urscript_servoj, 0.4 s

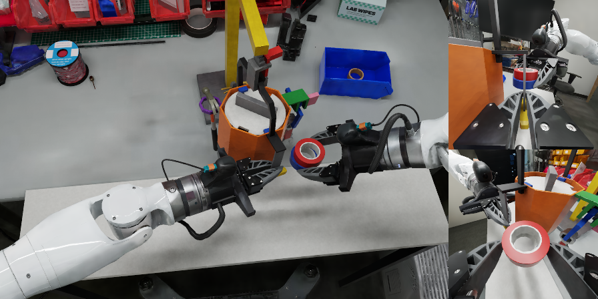R joints 5 -9 6 -107 67 37 58, 406 -134 197, 22 78 -58, 93 -34 -10, 58. L joints -13 -25 27 -124 -92 -8 -15, 389 -80 193, 31 -94 -12, -94 -32 13, 3. Camera 94 51 899, 44 -4 -90, -8 -100 0
servoj([0.0954, -0.1486, 0.1133, -1.8737, 1.1658, 0.6507, 1.0186]) # right
rq_move(63) # right
servoj([-0.2265, -0.4447, 0.4752, -2.1671, -1.6012, -0.1458, -0.2606]) # left
rq_move(245) # left

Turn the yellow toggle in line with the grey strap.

rq_move(197) # right
servoj([-0.1511, -0.4569, 0.4998, -2.1400, -1.5112, -0.3019, -0.2466]) # left
rq_move(255) # left
